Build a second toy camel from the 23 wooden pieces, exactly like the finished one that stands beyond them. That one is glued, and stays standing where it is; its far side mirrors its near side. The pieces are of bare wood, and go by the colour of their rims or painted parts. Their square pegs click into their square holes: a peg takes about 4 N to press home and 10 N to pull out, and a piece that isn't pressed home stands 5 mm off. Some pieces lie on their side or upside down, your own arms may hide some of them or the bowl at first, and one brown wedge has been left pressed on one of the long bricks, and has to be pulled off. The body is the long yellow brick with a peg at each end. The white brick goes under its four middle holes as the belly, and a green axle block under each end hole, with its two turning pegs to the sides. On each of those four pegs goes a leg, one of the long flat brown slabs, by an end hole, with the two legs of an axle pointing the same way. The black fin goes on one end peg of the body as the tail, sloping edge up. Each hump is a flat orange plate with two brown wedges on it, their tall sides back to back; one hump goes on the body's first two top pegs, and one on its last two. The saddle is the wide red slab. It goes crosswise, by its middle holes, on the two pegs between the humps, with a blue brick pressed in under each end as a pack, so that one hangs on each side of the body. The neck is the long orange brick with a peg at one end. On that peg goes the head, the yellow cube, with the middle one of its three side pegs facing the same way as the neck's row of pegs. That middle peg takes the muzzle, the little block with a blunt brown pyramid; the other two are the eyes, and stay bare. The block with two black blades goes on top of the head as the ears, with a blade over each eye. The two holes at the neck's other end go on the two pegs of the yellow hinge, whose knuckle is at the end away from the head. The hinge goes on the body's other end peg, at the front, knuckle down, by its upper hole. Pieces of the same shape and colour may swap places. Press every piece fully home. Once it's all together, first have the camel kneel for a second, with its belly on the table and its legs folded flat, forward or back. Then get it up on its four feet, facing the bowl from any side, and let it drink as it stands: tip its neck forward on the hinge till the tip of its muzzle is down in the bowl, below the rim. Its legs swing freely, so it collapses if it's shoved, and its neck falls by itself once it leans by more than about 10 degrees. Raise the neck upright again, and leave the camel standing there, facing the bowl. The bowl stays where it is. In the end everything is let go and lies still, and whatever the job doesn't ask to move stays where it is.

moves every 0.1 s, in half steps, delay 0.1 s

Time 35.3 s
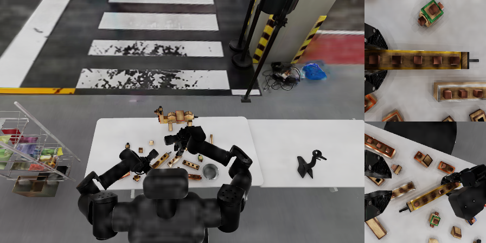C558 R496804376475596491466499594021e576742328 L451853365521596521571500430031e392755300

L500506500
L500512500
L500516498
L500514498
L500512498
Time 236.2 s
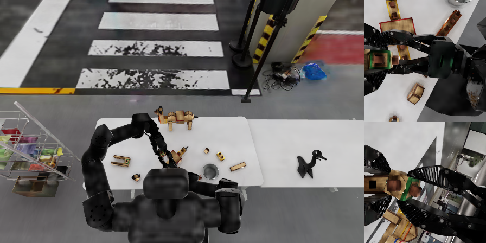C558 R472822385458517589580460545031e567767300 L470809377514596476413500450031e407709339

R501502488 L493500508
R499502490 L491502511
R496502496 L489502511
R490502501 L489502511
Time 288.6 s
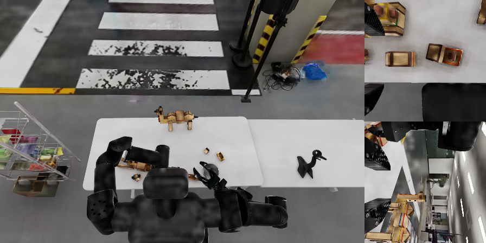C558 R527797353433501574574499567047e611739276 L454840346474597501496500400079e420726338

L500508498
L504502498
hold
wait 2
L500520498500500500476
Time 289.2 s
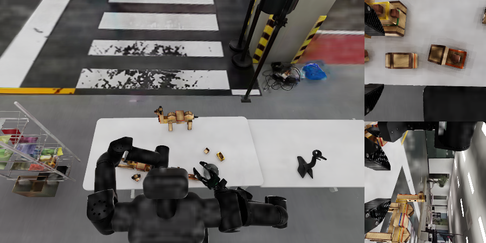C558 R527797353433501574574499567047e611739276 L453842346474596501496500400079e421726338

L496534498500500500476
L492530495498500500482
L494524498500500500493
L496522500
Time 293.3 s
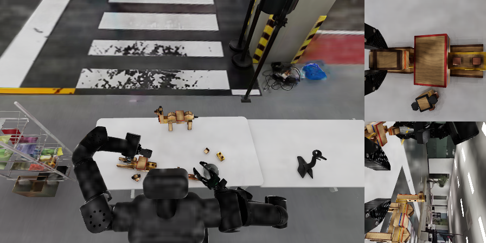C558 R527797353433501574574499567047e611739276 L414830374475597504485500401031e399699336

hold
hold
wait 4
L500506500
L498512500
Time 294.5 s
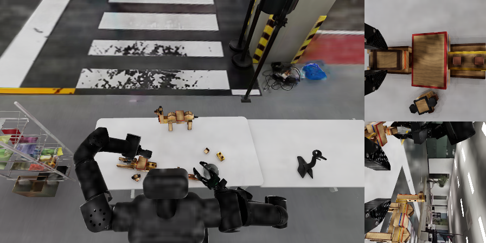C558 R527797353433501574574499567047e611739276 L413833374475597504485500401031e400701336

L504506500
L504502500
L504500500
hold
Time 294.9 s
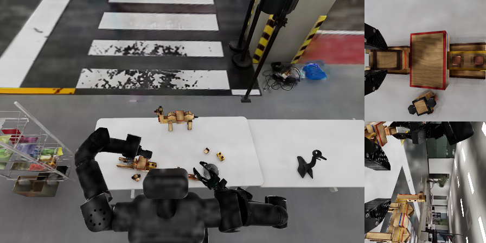C558 R527797353433501574574499567047e611739276 L413834374475597504485500401031e401702336

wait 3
L502500498498500500490
L502500496
L500500496
hold
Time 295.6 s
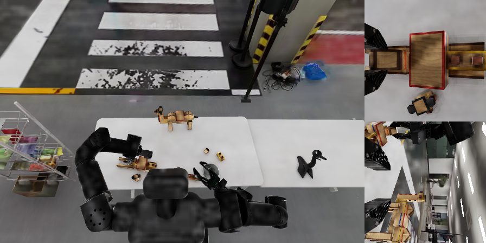C558 R527797353433501574574499567047e611739276 L414834374475597503485499401031e401702337

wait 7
L500502498
L500504498498500498490
L500504498
L498504500
L500504502
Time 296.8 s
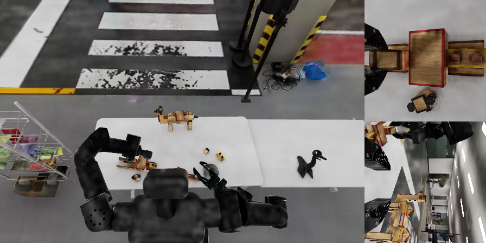C558 R527797353433501574574499567047e611739276 L414834373475597502485498401031e400702336

L500506502
L500506502
L500506502
L500508502
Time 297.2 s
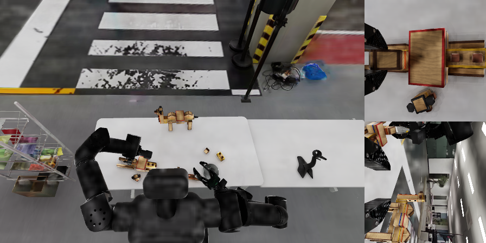C558 R527797353433501574574499567047e611739276 L414834373475597502485498401031e401703336

L500510500
L500510500
L500508500
L500508498
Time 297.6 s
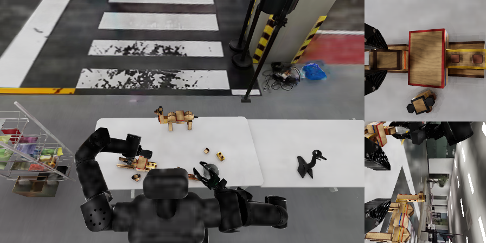C558 R527797353433501574574499567047e611739276 L414834374475597502486498401031e401703336

L500508498
L500508498
L500508498
L500508498
L500508498
L500508498
L500508498
L500508498
L500508498
L500508498
L500504498
L500500498
L500494498
L500488500
L500492502
L498500502
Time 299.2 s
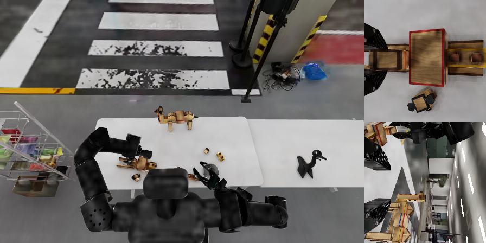C558 R527797353433501574574499567047e611739276 L414833373476597502485498401031e400702336

hold
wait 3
L500502504
L501504508
L502502506
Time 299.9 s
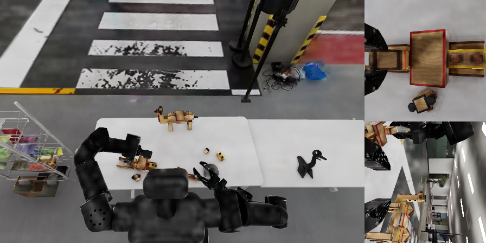C558 R527797353433501574574499567047e611739276 L414834374475597502485498401031e400702336

hold
hold
hold
L502500502502500498490
L504502502
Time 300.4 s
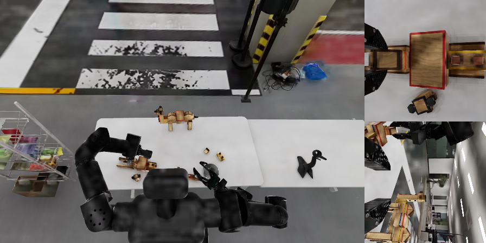C558 R527797353433501574574499567047e611739276 L414834374475597502485499401031e401702336

L502504500
L502504500
L500504502
L500504502
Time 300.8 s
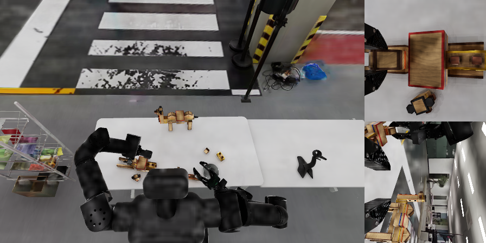C558 R527797353433501574574499567047e611739276 L414834374476597502485499401031e400703336

L500504502
L502504502
L502506502
L500506500
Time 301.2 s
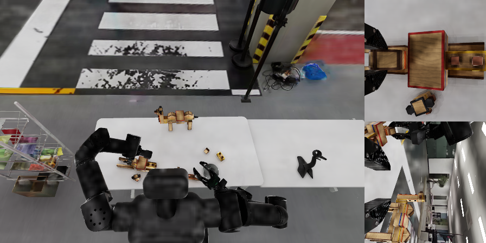C558 R527797353433501574574499567047e611739276 L414835374476597503485499401031e401703336

L500504500
L500502502
L500500502
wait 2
L500504500
L500506498
L500508498
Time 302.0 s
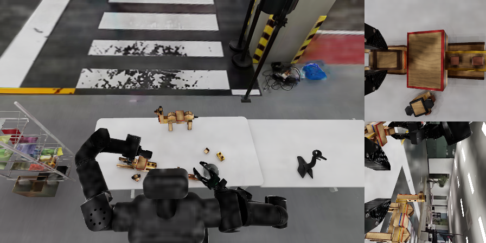C558 R527797353433501574574499567047e611739276 L414836374476597503485499401031e401704336

L500510496
L500512496
L500512496
L500508496
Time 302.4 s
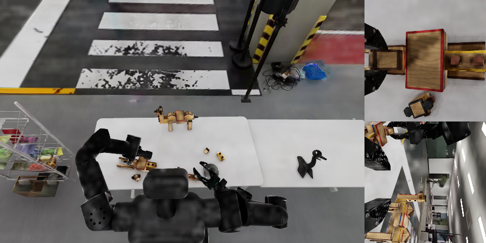C558 R527797353433501574574499567047e611739276 L414837374476597503485500401031e401705336

L500506496
L500504498
L500502500
hold
L500500500
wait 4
R505508510490514501508 L500500500500502500517
R509514519482530499508 L500500500500502500517
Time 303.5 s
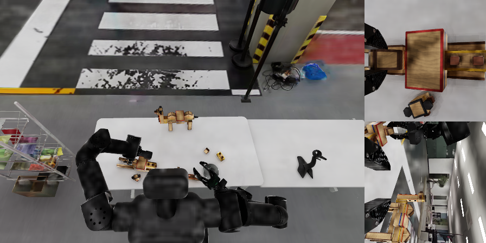C558 R528798354435502576576500565048e611739276 L414837374476597503485499401032e401705337

R514528535472544502506 L500500500500500500514
R521540553468552502500 L500500500500500500506
R522546563466556502500 L502488500
R522548569466556504500 L504476500
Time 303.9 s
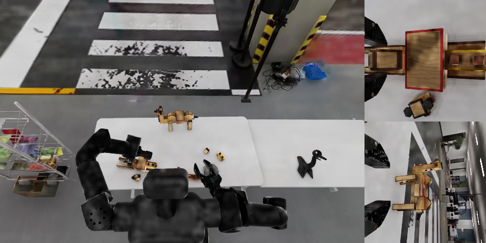C558 R534807362465521591593510534054e609741275 L414837374476597503485499401046e401704336

R523548577470554504500 L504462500
R527550580470554502500 L504454498
R529552584470556502500 L504444500
R532554586470556502500e416572539 L504438498
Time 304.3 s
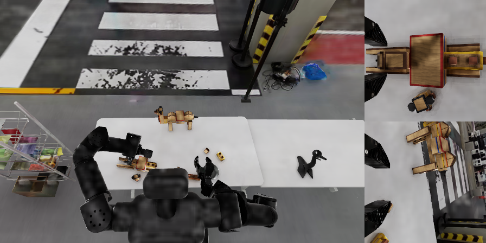C558 R541820376503545589599514490054e600752279 L415830374476597503484499401046e400699336

R534560586470558500500e403570548 L502462500
R540562586470560500500 L500488500
R537568582470558500500 L498500496
R541572576470558500500 L498500496
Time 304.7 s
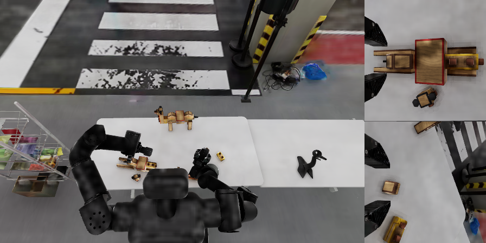C558 R547835391536564567585506448054e581764289 L416823375476597504484500401046e399694335

R529556550482534501500 L498500496
R520534529496512500500
R514520507
R504506504
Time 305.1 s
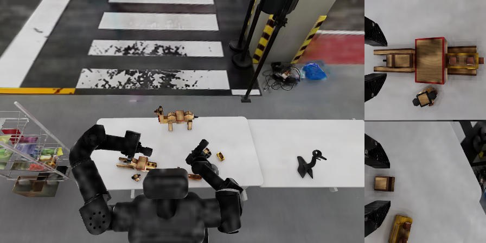C558 R552846399548571551573500432054e566767300 L416823374476597503484499401046e399694335

R500496506
R502496504
R502498502
R502498502
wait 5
R502516506500502500500
R507528510500506500500
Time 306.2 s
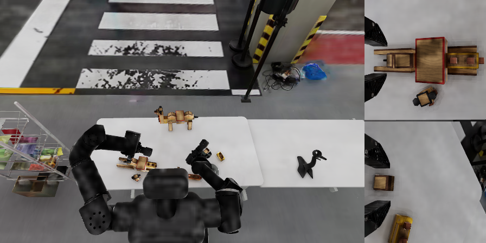C558 R553846400548571552573500431054e565767301 L416823374476597503485499401046e399694335

R506526506498506498500
R506522506498506498500
R504520506
R504520504500504500500
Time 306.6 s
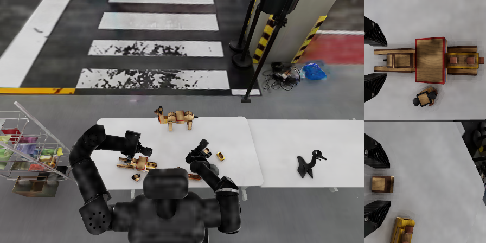C558 R554851401551571550570500429054e560767303 L416823374476597503485499401046e399694335

R504514502
R504512502500504500500
R504514504
R502514502
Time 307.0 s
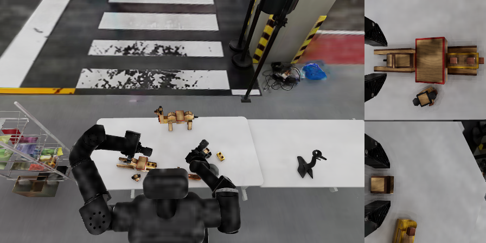C558 R554854402551570549569500427054e557767305 L416823374476597503485499401046e399694335

R502512500498502500500
R502510502
R500506502
Re499494510
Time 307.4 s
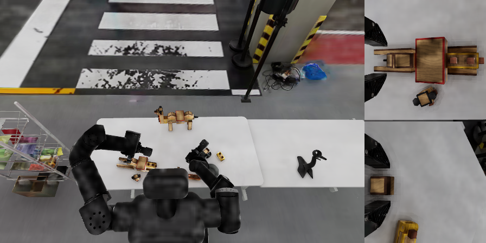C558 R555855403552571548568500427054e555767306 L416823374476597503485499401046e399694335

Re501496510
hold
R504502496
R504502496
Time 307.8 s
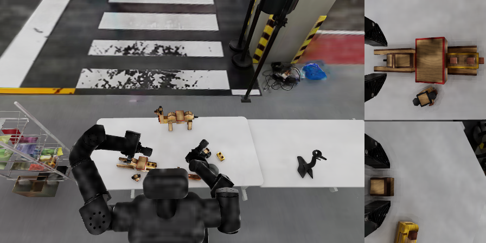C558 R555855403551571548568500427054e555767307 L416823374476597503485499401046e399694335

R502504496
R500504496
hold
hold
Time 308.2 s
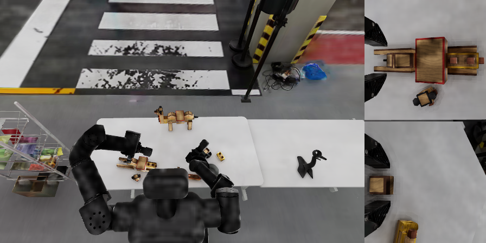C558 R555856403552571548568500427054e555767307 L416823374476597503485499401046e399694335

hold
R500500500500502500462
R500500500500502500462
R498498500500500500470
R500498502500500500487
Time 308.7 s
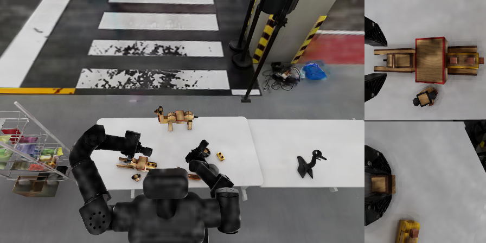C558 R555856402552571547568500426031e555767307 L416823374476597503485499401046e399694335

R500498502500500500487
R500500500500500500487
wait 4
R500484502
R500470502
R487452491499508514490
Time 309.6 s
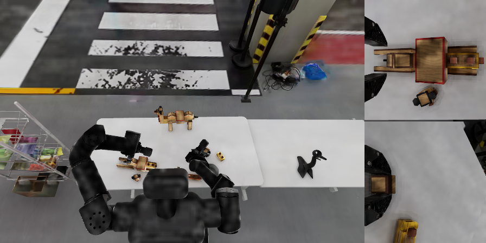C558 R555854403552571547567499426031e557766307 L416823374476597503485499401046e399694335

R477442479494514528490
R445442461491520545490
R422448441489526555490
R403462426490528557490
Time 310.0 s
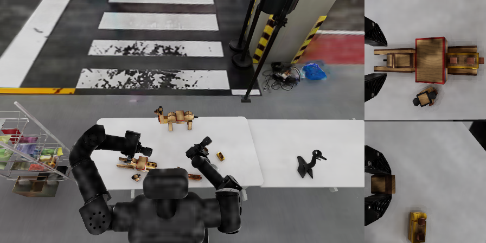C558 R547843396539585537556509418031e565767302 L416823374476597503485499401046e399694335

R403468422490528557490
R398476416488526557490
R400480416487526555490
R400484416487526553490
